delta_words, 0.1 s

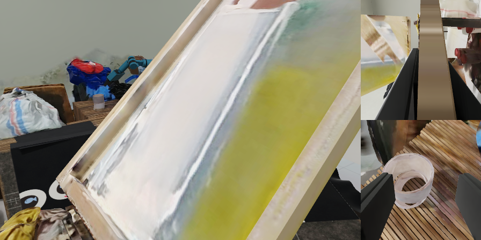R -587 602 2485, -72 69 12, 29 14 95, 46. L 555 660 1440, -84 0 -55, 0 100 0, 6. Camera 1394, 0 34 94, 100 0 0

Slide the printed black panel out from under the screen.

R down 1 near 3 tipaway 0 open 1 L left 7 away 13 ccw 1 close 6
